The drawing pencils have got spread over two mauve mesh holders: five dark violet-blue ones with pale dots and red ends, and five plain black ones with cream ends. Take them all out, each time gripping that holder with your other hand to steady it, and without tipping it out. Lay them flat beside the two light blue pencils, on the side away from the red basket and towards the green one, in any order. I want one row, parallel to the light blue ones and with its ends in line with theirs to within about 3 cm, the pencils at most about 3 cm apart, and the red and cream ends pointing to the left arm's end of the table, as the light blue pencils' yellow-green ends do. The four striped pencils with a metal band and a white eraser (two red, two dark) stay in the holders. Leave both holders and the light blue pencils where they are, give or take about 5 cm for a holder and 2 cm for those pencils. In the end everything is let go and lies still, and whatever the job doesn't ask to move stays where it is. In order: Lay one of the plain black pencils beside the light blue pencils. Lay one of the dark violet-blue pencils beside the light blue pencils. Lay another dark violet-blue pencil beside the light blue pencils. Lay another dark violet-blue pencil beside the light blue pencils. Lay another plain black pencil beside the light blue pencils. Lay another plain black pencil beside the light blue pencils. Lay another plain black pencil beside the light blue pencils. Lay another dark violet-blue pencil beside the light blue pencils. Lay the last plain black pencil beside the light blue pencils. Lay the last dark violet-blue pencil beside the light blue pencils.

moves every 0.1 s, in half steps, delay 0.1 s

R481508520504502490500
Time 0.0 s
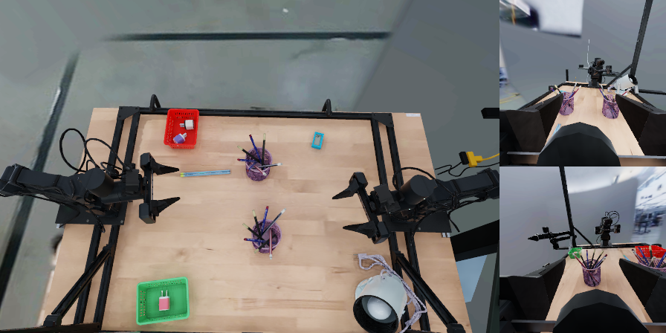C566 R561707308402499480480511597080 L457707328599494513513496401080

R460518542508502480500
R461516543508500483500
R468522542505500489500
R470532551505502489500
R468534559505502489500
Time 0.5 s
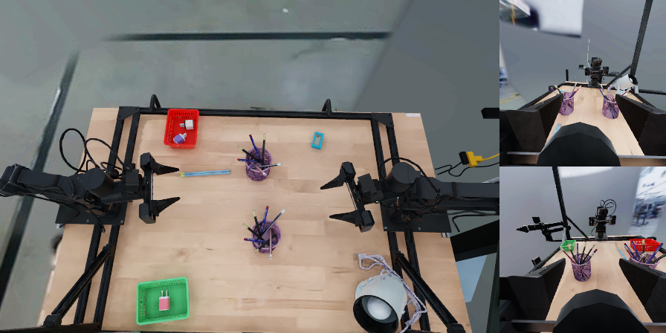C566 R554712318402512482483509598080 L457707328599494513513496401080

R468536553504502490500
R467542552503502491500
R467544552504502493500
R467544549503502494500
R465546544503504494500
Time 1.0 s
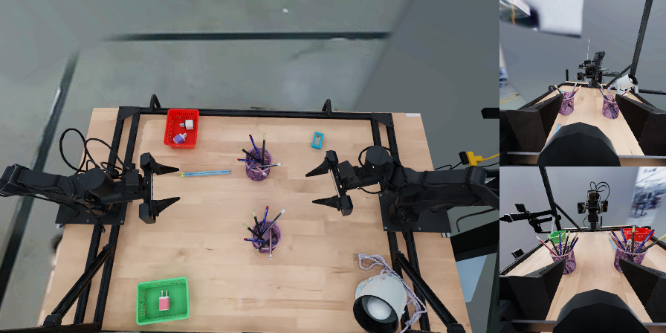C566 R546723331404522484485508599080 L457707328599494513513496401080

R464546546503504494500
R464546546504504496500
R465546547504504496500
R465546547503502494500
R467544552504502496500
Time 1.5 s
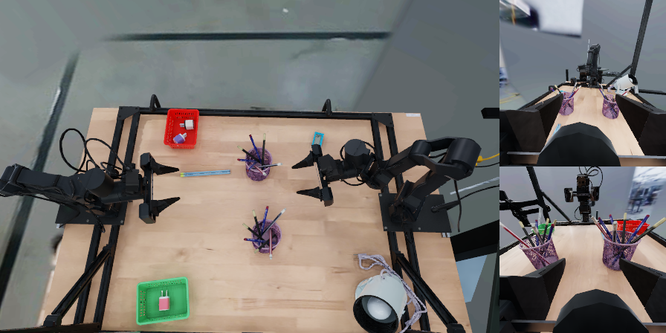C566 R538735342404527488489506599080 L457707328599494513513496401080

R468542553503502497500
R471538550503502497500
R479524533
R482518524501502496500
R482518524
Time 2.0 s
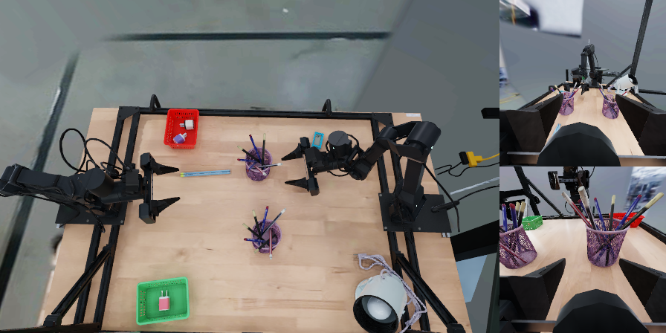C566 R531744353405530490491505599080 L457707328599494513513496401080

R483518526501502496500
R486514520
R488508516503500497500
R490508513
R492506511
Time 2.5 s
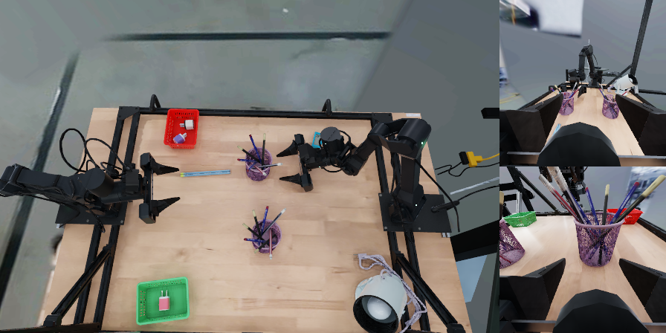C566 R528747358406533491492504600080 L457707328599494513513496401080

R494506509501502499500
R496506507
R494504509
R494506509
R494504506501500499500
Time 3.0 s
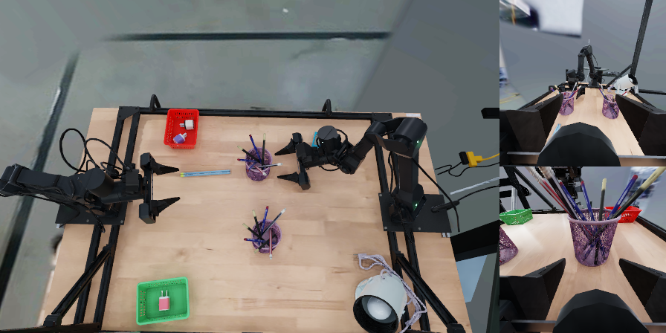C566 R527749360406534492493503600080 L457707328599494513513496401080

hold
hold
hold
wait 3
R480496500
R443486498
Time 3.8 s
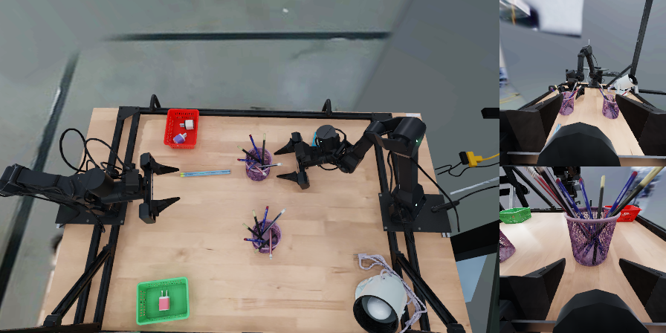C566 R526749361406534492493502600080 L457707328599494513513496401080

R432482496
R462490496
R492498500
hold
hold
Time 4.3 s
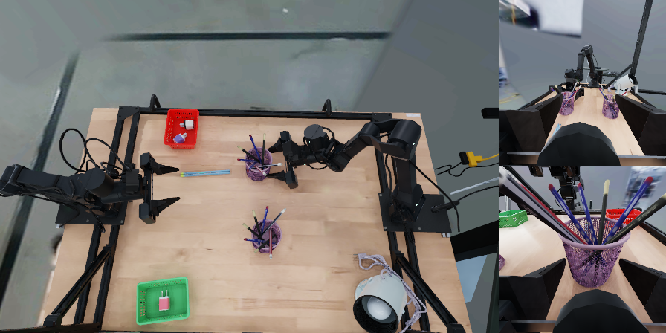C566 R517747361406535493493502600080 L457707328599494513513496401080

hold
hold
R501502499499500499460 L500500500500500500460
R500500500499500499460 L500500500500500500460
R500502500500500500460 L500500500500500500460
R500502500500500500460 L500500500500500500477
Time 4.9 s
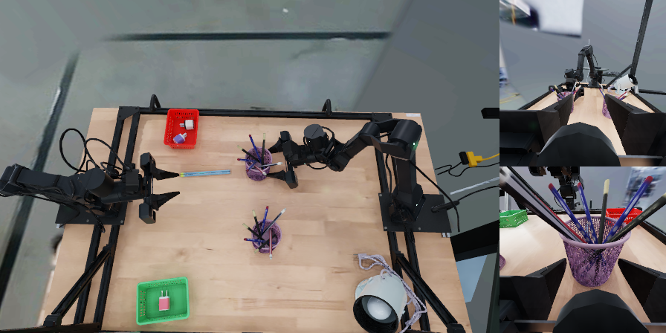C566 R517748361407535493493503600077 L457707328599494513513496401042

R500500497500500500460 L500500500500500500489
hold
hold
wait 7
L501496501503500506500
L504490504507498510500
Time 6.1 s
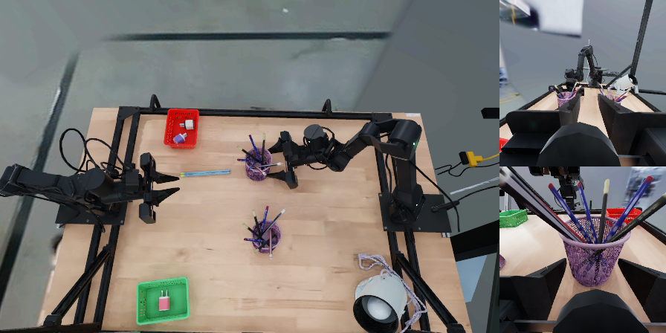C566 R517748360407535493493502600077 L457706328599495513513496401026

L507484507509498514500
L509484508510496518500
L513480510513496524500
L517478511516496527500
L521474515518496531500
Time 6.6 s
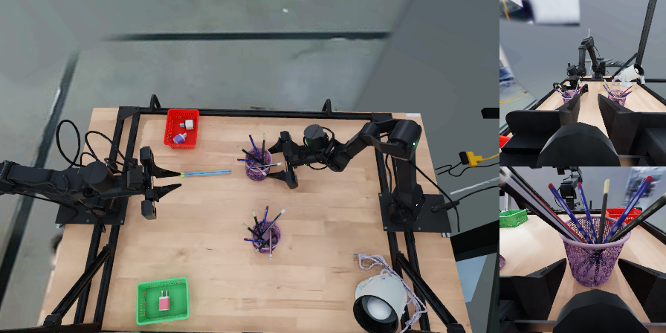C566 R517748360407535493493502600077 L459702330598508516515508402026

L526476517518496534500
L531476519518496536500
L537480519518498539500
L543482522516500544500
L547488526515500545500
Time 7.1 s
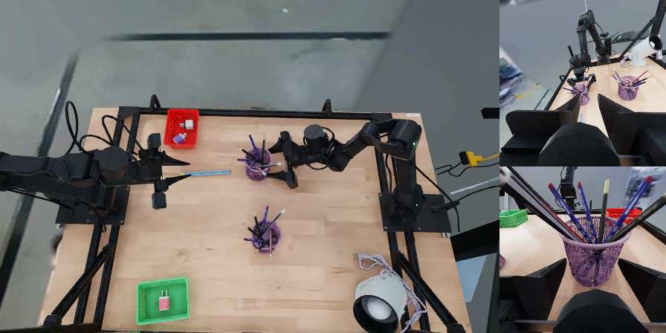C566 R517748360407535493493502600077 L467697334591535522512527405026

L550496529514502546500
L552500533512504545500
L553508537511504546500
L552514539509504545500
L552522539506504545500
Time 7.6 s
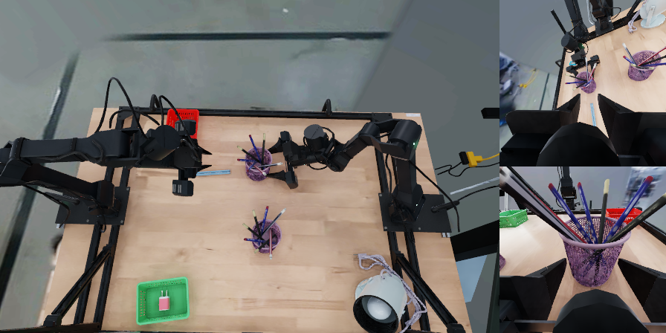C566 R517748360407535493493502600077 L479698342570567525496539408026

L550530540502506544500
L545536543501506542500
L539538543499506541500
L533542540496506538500
L529544539495506534500
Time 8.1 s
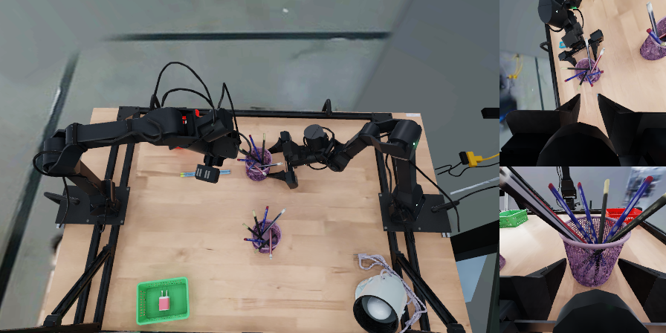C566 R517748360407535493493502600077 L490705353542587524477535409026

L523544536495506531500
L519542532495506528500
L513540529495506526500
L509536525495504520500
L506530520496502516500
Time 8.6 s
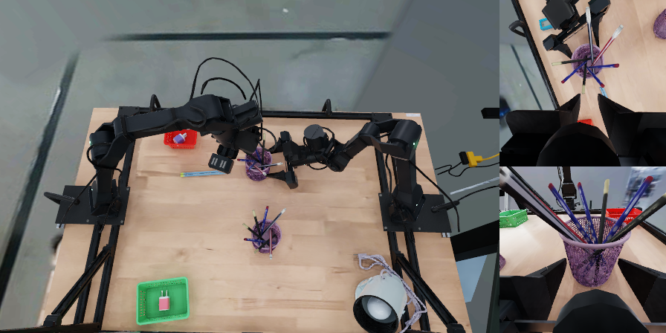C566 R517748360407535493493502600077 L495716361520596518465524409026

L504522513497502511500
L502514507499502507500
L500506503
hold
hold
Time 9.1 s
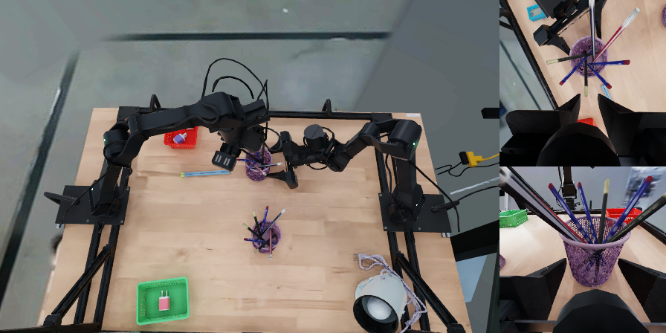C566 R517748360407535493493502600077 L496720363514598516463520409026

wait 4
L506524506
L517566517499498496500
L517580519
L510548510
L504510501
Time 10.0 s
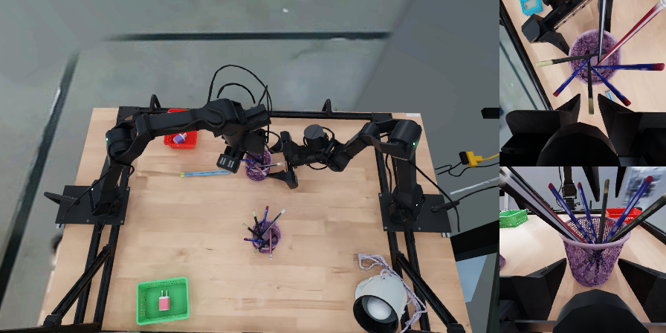C566 R517748360407535493493502600077 L498731366516598515464520409026

hold
hold
hold
hold
L500500500500500500475
L499498501500500500475
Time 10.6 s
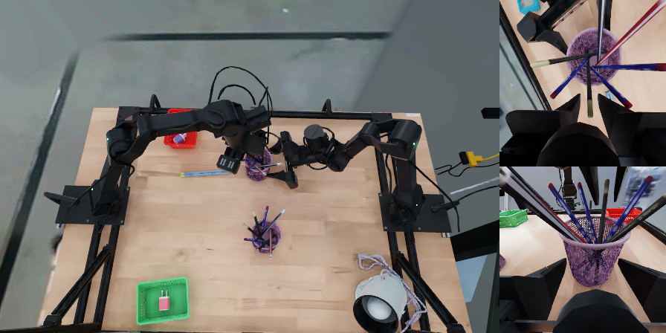C566 R517748360407535493493502600077 L498731366515598515464520409020

L499500501500500500487
L500500500500500500495
L500500500500500500495
L500500500500500500495
L483482503496492499495
L439436505483476495495
L385386501470458488495
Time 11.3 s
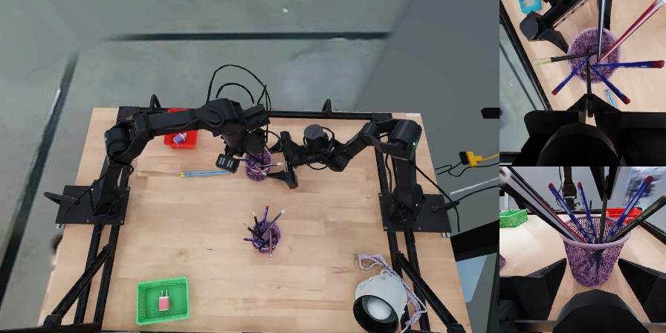C566 R517748360407535493493502600077 L496728366516598513467518407006

L354366487464448485495
L361382471466452486495
L405424472474468492495
L459468485489486497495
L490494496
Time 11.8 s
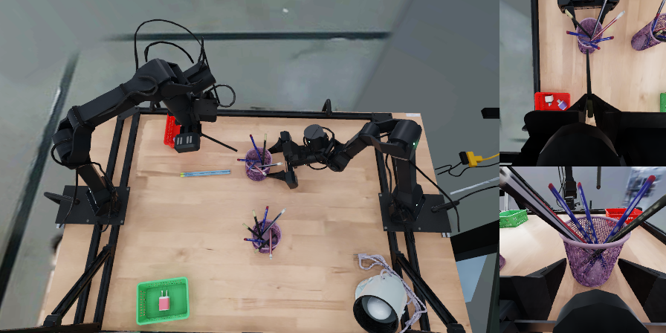C566 R517748360407535493493502600077 L468702363523597496502495400006

hold
hold
hold
L500504500
L501512499500500497495
L501522493501498496495
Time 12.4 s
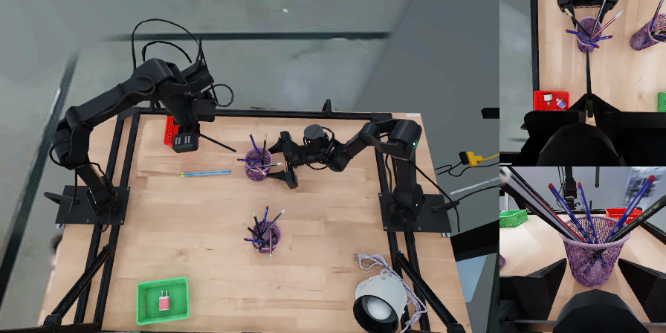C566 R517748360407535493493502600077 L467702362523597496503495400006

L500532489503498494495
L498542487503498494495
L497550486501498493495
L493556482503498491495
L490562479503498491495
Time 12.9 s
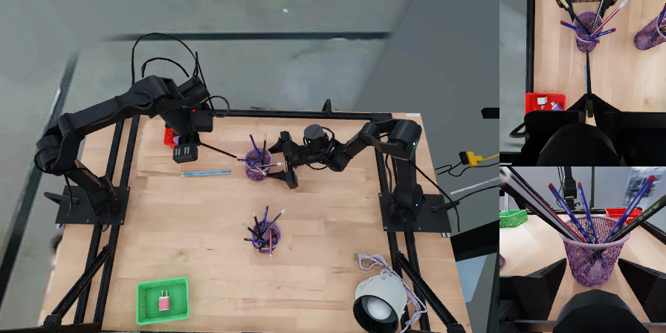C566 R517748360407535493493502600077 L467712359528596498504497400006

L487564476503498491495
L484564476501498490495
L481560476501500490495
L481556479501500493495
L483548481501500496495
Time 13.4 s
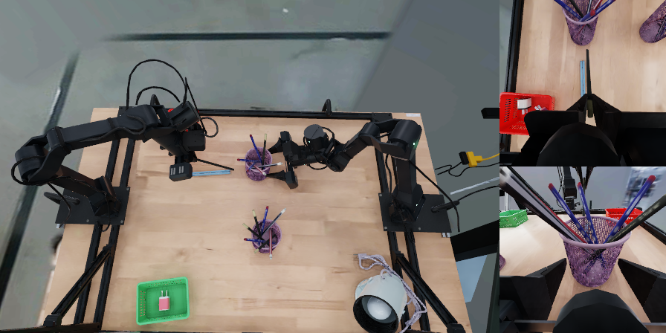C566 R517748360407535493493502600077 L462727354536593500505498400006

L487536485501498496495
L493522490
L497508497
hold
hold
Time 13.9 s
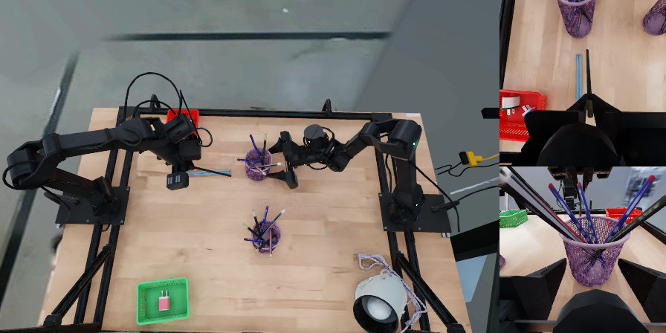C566 R517748360407535493493502600077 L460734351538593501506499400006

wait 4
L499512499
L494542500
L486578500
L474600498500498500495
L466602492
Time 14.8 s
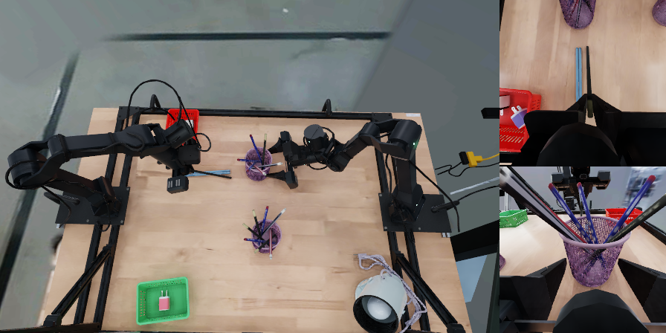C566 R517748360407535493493502600077 L458744351539592502507499400006

L463588489499496501494
L472556492
L486524495
L497506500
hold
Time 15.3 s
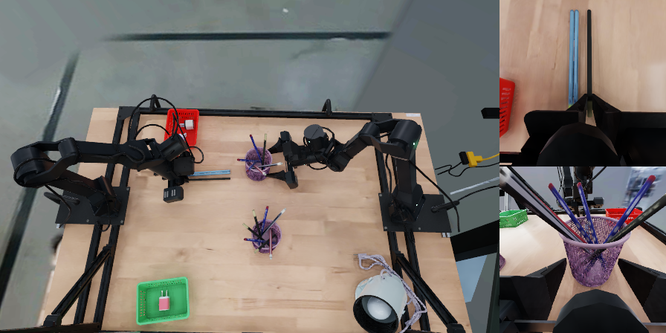C566 R517748360407535493493502600077 L452758349539592502508499400006

hold
hold
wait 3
L500500497500500500520
L500500497500500500520
L499492499500500500516
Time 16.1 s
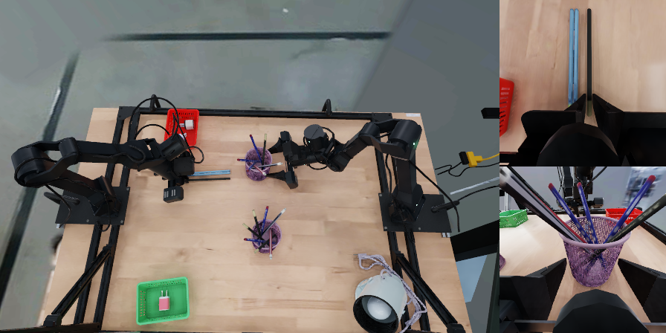C566 R517748360407535493493502600077 L452758349538592502508499400016

L500482500
L501484501
L501494501
hold
hold
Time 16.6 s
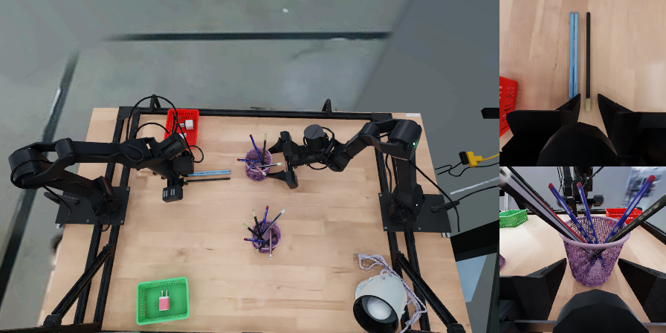C566 R517748360407535493493502600077 L452756349538592502508499400025

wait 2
L504496501
L510492504497498500500
L520482508496494501500
L528474511496492501500
L537466513493490502500
L543460516492486503500
L548452519490484504500
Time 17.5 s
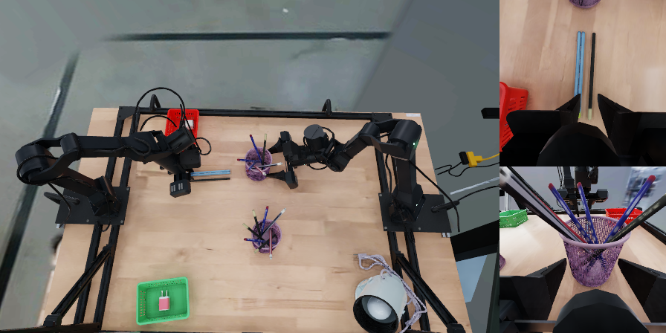C566 R517748360407535493493502600077 L458751352537593501514495401025

L553450517490482504500
L555446517487480504500
L557444516487480504500
L558442515489478506500
L557442513489478506500
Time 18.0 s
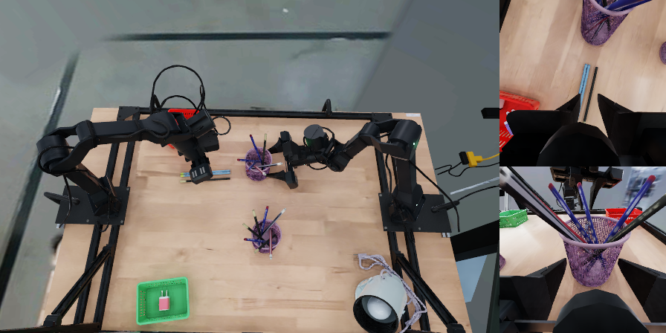C566 R517748360407535493493502600077 L472738356533594498531487406025

L555442512489476506500
L552444509489476506500
L548448508489478506500
L544452503489478509500
L540454502490478507500
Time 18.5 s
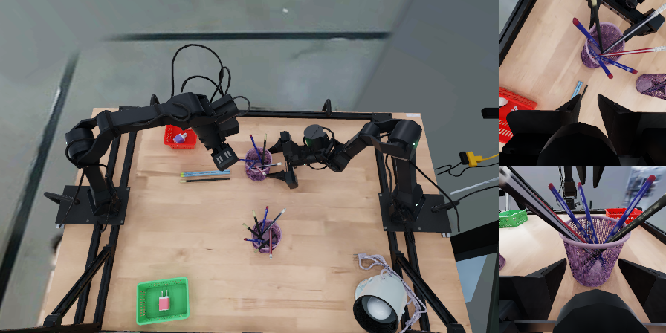C566 R517748360407535493493502600077 L486724359528596495550481415025

L534460499490478507500
L528464497492482506500
L524468495493482504500
L521474495493484504500
L517478497494486506500
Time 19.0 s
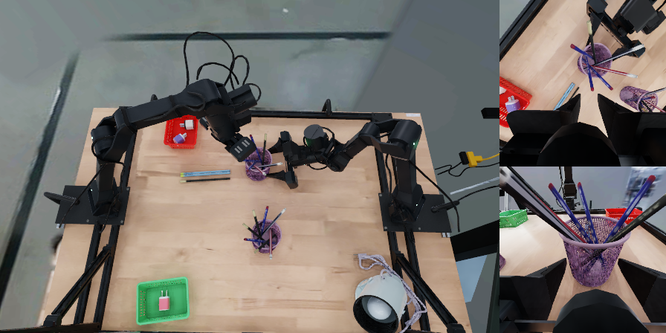C566 R517748360407535493493502600077 L493715358523597492564479427025

L511484497496490504500
L506488497497492503500
L506494497
hold
hold
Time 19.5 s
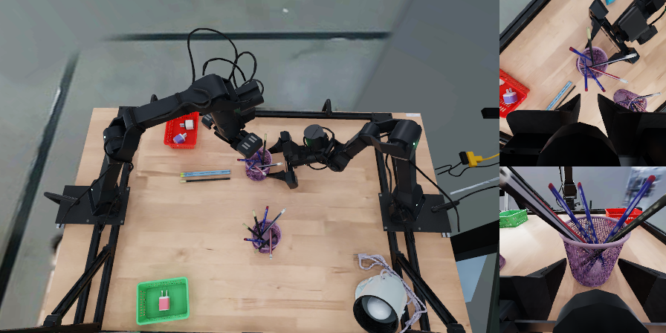C566 R517748360407535493493502600077 L495712358521597491570479432025

hold
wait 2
L503512500
L511540500
L517572497500496500500
L517590494
